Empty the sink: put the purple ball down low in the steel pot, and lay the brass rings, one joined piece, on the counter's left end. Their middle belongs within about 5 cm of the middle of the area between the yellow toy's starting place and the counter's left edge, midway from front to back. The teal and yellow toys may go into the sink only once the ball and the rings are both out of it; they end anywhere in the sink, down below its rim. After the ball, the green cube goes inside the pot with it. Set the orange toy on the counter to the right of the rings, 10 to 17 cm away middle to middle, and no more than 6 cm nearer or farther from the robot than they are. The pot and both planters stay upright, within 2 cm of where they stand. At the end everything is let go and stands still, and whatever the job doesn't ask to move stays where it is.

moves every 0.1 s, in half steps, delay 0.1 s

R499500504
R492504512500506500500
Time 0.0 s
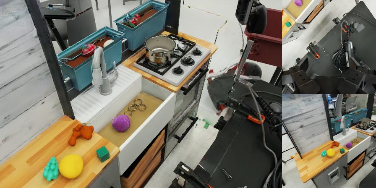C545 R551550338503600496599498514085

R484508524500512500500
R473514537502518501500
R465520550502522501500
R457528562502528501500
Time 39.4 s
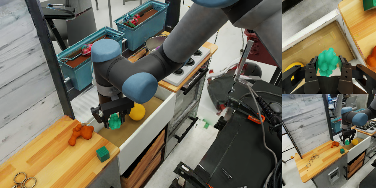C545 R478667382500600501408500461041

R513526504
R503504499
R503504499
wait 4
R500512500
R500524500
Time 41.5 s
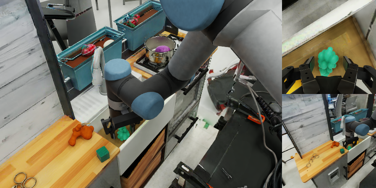C545 R484683385500600499408500461060

R484394493500510500500
R468398481500526500486
R457402471500536500486
R443414462500546500486
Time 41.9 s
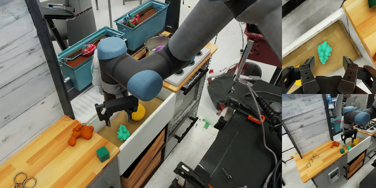C545 R481665383500600499405500470053

R435418460500544500500
R430426458500544500500
R426428455502544501500
R450452471502528501500
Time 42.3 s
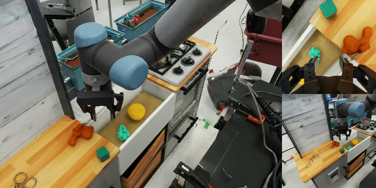C545 R470651376500600499400500498046

R475476488502512501500
R497494501
R497496501
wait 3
R477498488500506500500
R431498461500522500500
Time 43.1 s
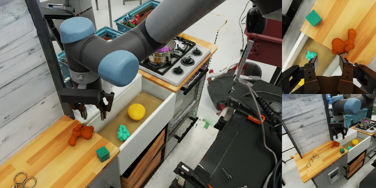C545 R465647373500600500400500507046

R390500432500536500500
R396502430500534500500
R443504461498518499500
R485506487
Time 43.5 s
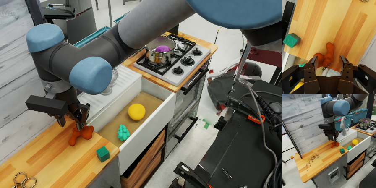C545 R449646363499600500403499524046

R503506499
R503506499
R503506499
R503506499
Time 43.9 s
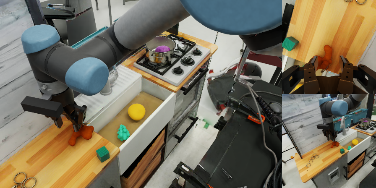C545 R448646363500600500403500525046

hold
hold
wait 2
R500512500
R500524500
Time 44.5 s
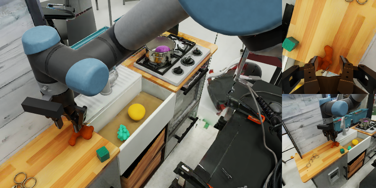C545 R448647363500600500403500525046

R500534500
R500532500
R497532501
R497520501
